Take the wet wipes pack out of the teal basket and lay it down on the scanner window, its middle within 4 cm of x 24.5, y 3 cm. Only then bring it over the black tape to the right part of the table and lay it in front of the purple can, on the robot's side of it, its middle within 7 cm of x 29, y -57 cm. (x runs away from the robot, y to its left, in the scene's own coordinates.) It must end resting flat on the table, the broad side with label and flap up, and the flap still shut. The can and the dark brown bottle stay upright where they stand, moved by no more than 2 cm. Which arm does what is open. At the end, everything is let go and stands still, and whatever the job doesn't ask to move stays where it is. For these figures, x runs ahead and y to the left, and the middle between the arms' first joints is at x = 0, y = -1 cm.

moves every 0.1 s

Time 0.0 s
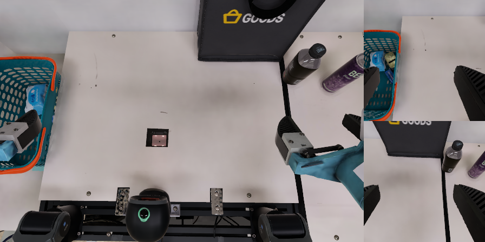C573 R563587281495565576600499507094 L417596286506569572600497495094

L495503508499499501500
L490506517497499501500
L485509528495499502500
L483511536494499502500
L483507537496499502500
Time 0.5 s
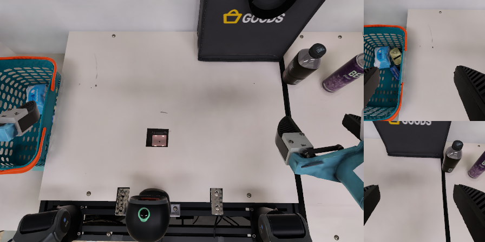C573 R563587281495565576600499507094 L411601292502575566600499499094

L480507537497498502500
L478508537497498502500
L477510538496498502500
L484506529
L482508527497499501500
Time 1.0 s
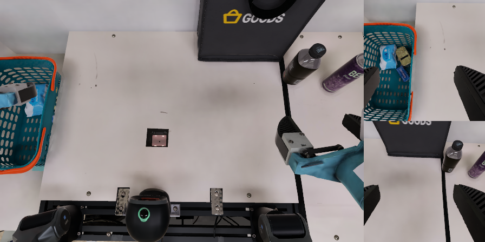C573 R563587281495565576600499507094 L403608305498581559600501502094

L478510527497499501500
L474513531496498501500
L481510525497499500500
L480512523497499500500
L477515522497498500500
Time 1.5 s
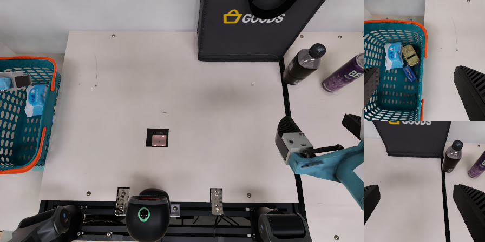C573 R563587281495565576600499507094 L394615312496586552600503504094

L472519524496498500500
L479514520
L478514518498499499500
L475517518498499499500
L470521520497498499500
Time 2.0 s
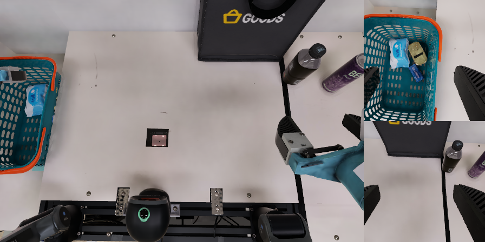C573 R563587281495565576600499507094 L384624318495589545600502506094

L478516516
L477516514498499499500
L474518514498499499500
L470523516498498499500
L477517513
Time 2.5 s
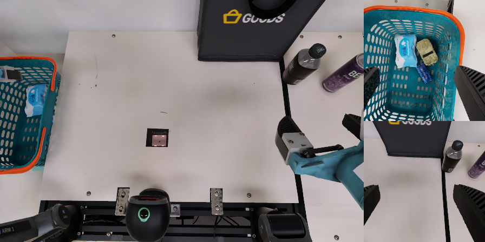C573 R563587281495565576600499507094 L374633321496592539600501508094

L479519512499498499500
L477522513499498499500
L474527515499498499500
L480521512
L483523513501497499492
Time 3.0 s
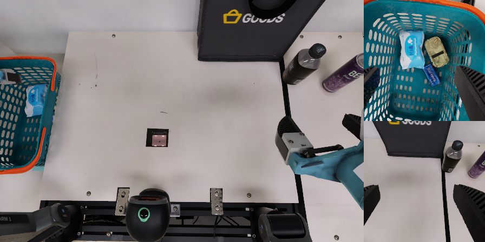C573 R563587281495565576600499507094 L365645323497594534599500512093

L484527514501497499492
L483533515501496500495
L486538515501495500500
L490541514501495500500
L493541513500495500500
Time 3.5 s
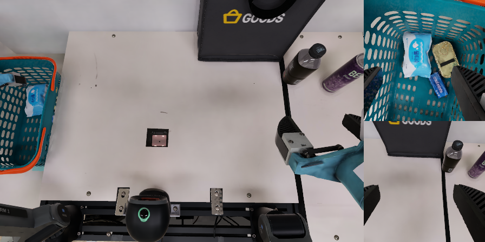C573 R563587281495565576600499507094 L359660328495594533599500516087

L494542512501494499500
L496542513501494499500
L498542513501494500500
L499539513501494500500
L500534512501495500500
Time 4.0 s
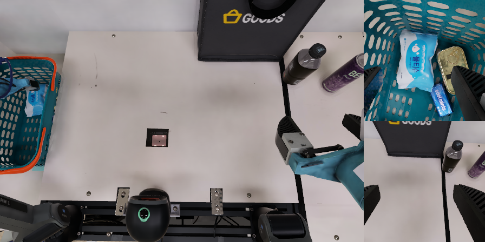C573 R563587281495565576600499507094 L358677331493594532597500524087

L499528510501496500500
L499523508501497500500
L499519507501497500500
L500516506
L501514505
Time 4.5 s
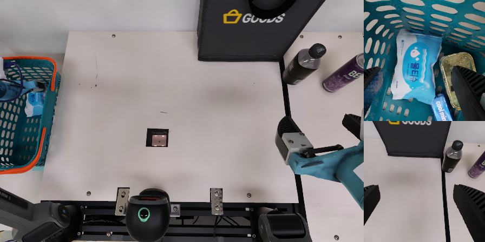C573 R563587281495565576600499507094 L357685333491594532596500527087

L501512505501498500500
L502511505
L502511505
L502511504500498500500
L502509503
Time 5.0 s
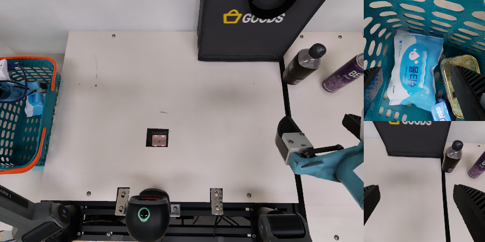C573 R563587281495565576600499507094 L357689334490594532596500529087

L502505503
L501503503
L501502503
L501502503
L501502503
L500502503
L500502503
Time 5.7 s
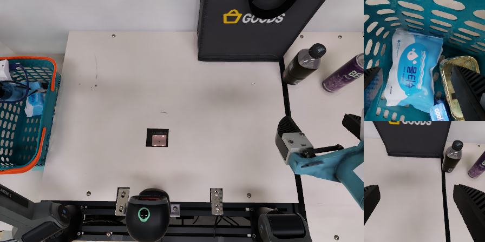C573 R563587281495565576600499507094 L357689334490594532596500530087

L500501502
L500500502
L500500502
L500500503
L500500502
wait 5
L496504498500500500495
L491508494500499499495
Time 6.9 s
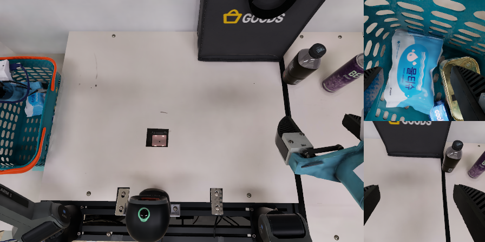C573 R563587281495565576600499507094 L357690334490594532596500529083

L490512493500499499494
L492514494500499499494
L495515496500499499494
L498515497
L499511497
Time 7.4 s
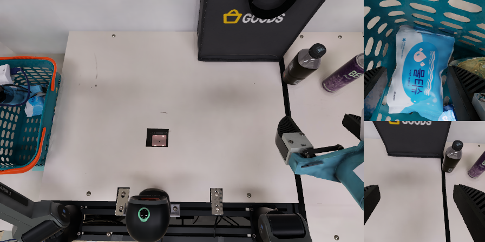C573 R563587281495565576600499507094 L354695333490594532595500530075

L500507497
L501507496499500499495
L501508496499500499495
L501510496499500499494
L501512496499500499494
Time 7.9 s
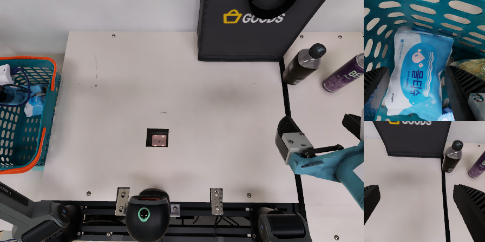C573 R563587281495565576600499507094 L354695334490594533595500530068

L501513495499500499494
L501515495499500499494
L500515488498498499494
L499514481498496499494
L500513474498494499494
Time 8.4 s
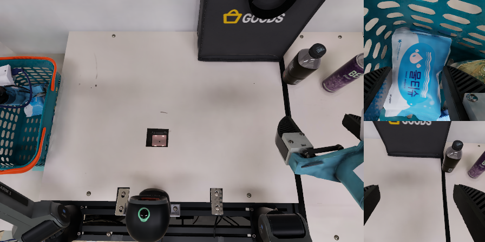C573 R563587281495565576600499507094 L354695334488593535595500531061

L500513466497493498494
L501514460496493497494
L502514456496493496494
L505514455496494496500
L507513455496494496500
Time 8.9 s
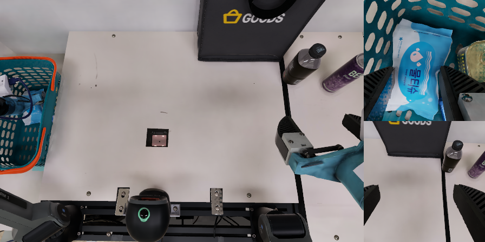C573 R563587281495565576600499507094 L353695325484592536593502536055

L510513458496493495500
L513513461496493495500
L515513467496492495500
L516513471496492495500
L516512476496492495500
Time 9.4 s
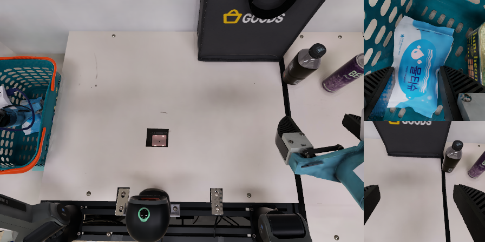C573 R563587281495565576600499507094 L354695315480592534589502546054

L515512480496494495500
L514512483495497495500
L513511485495499495500
L510506488495499494500
L508502490495499495500
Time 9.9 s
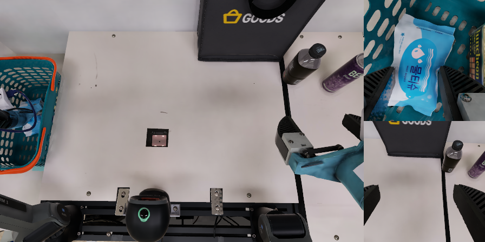C573 R563587281495565576600499507094 L355695313479592533587502550054

L506501492496499495540
L504500494496499495540
L504500496497500496527
L499497500499499498508
L498497500
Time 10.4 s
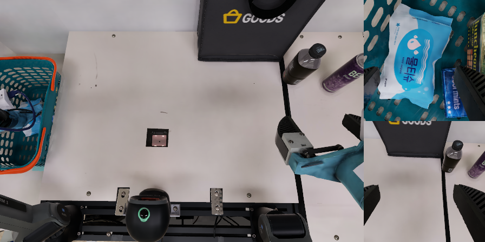C573 R563587281495565576600499507094 L357696312483594529587500550094

L499498499
hold
L499498499
L499499499
L499498499
L499498499
L499498499
L499499499
L499498499
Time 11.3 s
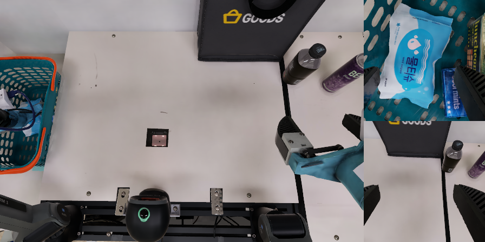C573 R563587281495565576600499507094 L357696311483594529587500550094

L499498499
L499498500
L499498500
L498498500
L498498500
L499498500
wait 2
L499498500
L499498500
hold
L499498500
L499498500
L499499500
L498499500
L497499503499502502500
